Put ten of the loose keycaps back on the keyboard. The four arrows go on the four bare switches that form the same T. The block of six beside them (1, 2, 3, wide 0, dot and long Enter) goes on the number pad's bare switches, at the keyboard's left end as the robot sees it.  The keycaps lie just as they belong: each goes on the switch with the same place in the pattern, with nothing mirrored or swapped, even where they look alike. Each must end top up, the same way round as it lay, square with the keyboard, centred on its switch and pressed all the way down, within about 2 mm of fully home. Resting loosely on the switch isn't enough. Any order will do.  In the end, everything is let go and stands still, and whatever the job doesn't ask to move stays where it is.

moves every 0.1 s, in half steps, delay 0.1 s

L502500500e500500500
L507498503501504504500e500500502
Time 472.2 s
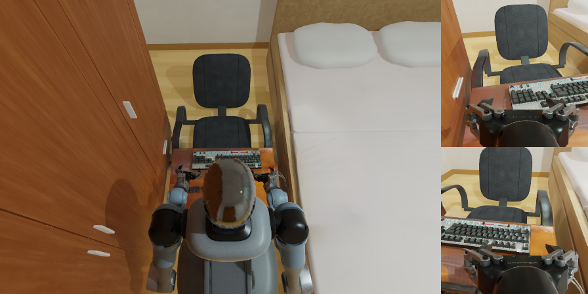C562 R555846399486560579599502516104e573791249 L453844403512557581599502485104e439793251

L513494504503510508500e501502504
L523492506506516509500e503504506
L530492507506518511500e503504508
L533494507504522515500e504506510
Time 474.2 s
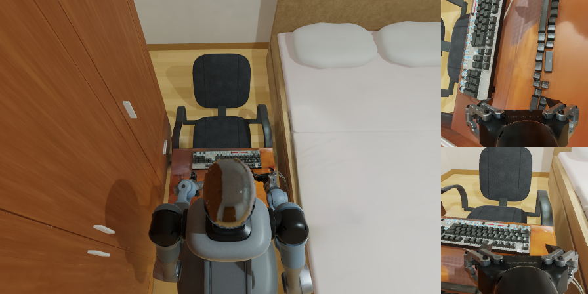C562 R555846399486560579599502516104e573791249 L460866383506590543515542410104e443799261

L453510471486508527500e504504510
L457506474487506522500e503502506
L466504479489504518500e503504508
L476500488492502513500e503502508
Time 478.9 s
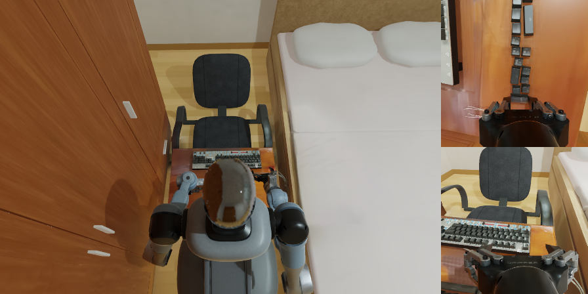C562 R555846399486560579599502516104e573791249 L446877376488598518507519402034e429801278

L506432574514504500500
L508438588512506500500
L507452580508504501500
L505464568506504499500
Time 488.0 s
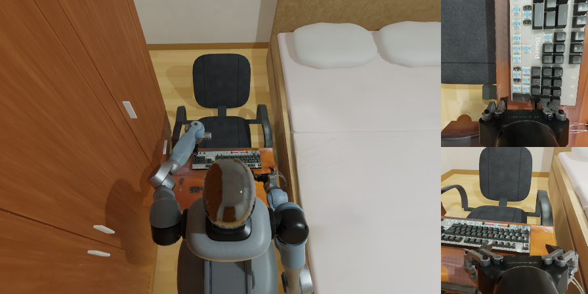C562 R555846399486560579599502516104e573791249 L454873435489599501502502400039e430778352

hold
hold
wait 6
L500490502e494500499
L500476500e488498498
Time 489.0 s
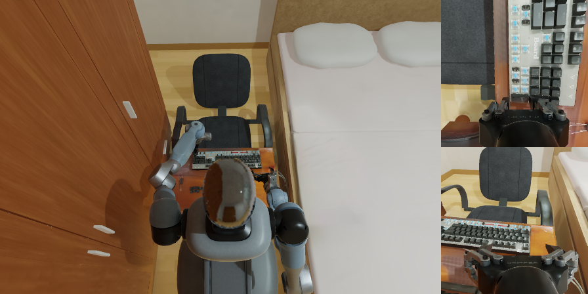C562 R555846399486560579599502516104e573791249 L454873435489599501501501400038e430778353

L498470500e483496497
L494482501e489498498
L496496501
L496502499
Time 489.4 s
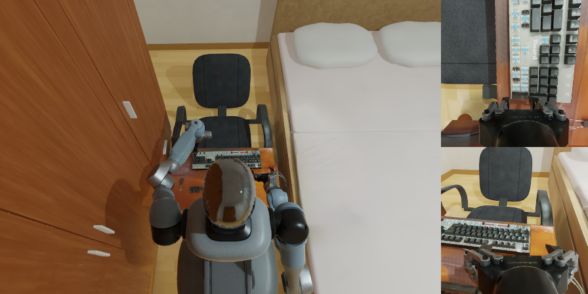C562 R555846399486560579599502516104e573791249 L455869435489599501501502400038e429778352

L495502497
L498500498
L498500498
L498502498
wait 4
L507496491511488506483
L518490483522478511483
L532488473526480512488
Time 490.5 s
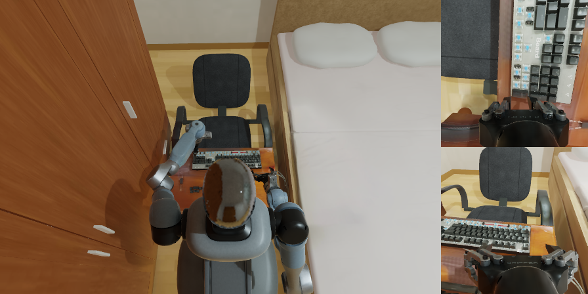C562 R555846399486560579599502516104e573791249 L454868434485599505509507401029e429780349

L534484470526482512500
L540482457528484508500
L549486440529482502500
L537488427526494498500e570572355
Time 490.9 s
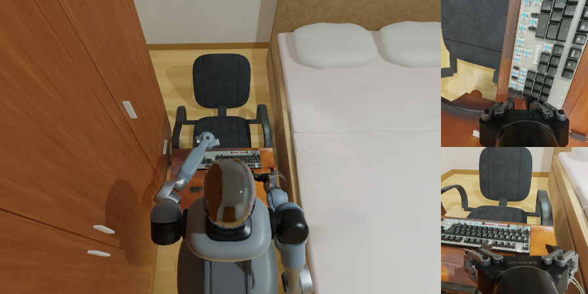C562 R555846399486560579599502516104e573791249 L458864429472593523519529406022e437794332

L533486424521504495500e527546364
L519482430521508495500
L513486431517514493500
L501492427513518494500e484510375
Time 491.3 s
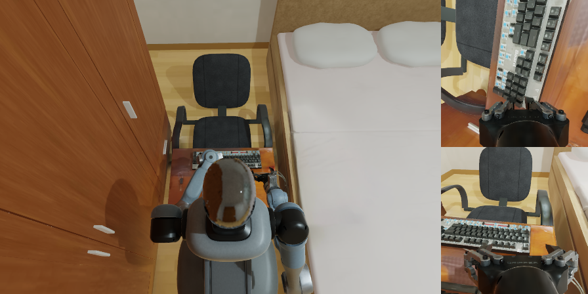C562 R555846399486560579599502516104e573791249 L463862415475589538518542411022e444804306

L496494426513518492500e488502372
L502498449507508493500
L490502451504506497500
L488504447504510497500
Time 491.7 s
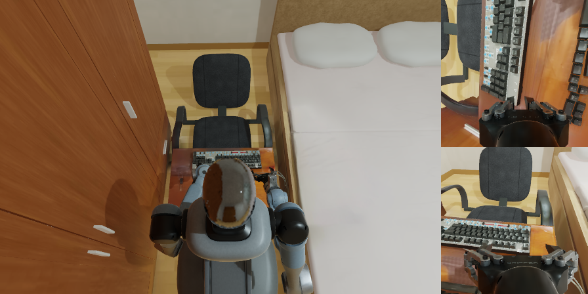C562 R555846399486560579599502516104e573791249 L462862403483587546511548413022e440804285

L480514426502512498500e475480405
L489506455502506498500e496486436
L487514456495504497500
L484520452491506497500
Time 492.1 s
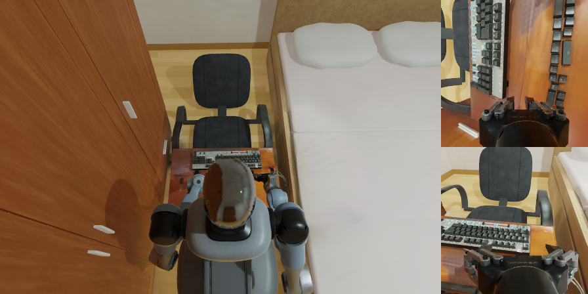C562 R555846399486560579599502516104e573791249 L459864392487587547507548413022e436801273

L474528439490506500500
L486518460494504499500
L487516468488504500500
L489518471482506499500
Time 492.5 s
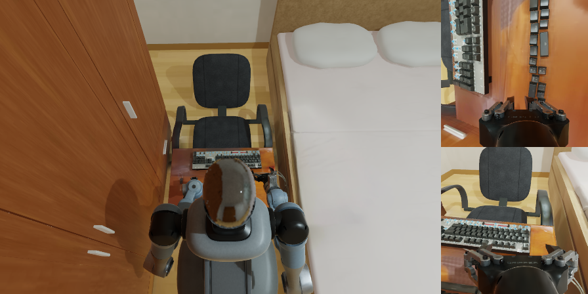C562 R555846399486560579599502516104e573791249 L456869382489591541504542409022e432799267

L486518476484504499500
L487514482488504500500
L492510487492502501500
L494508491490502500500
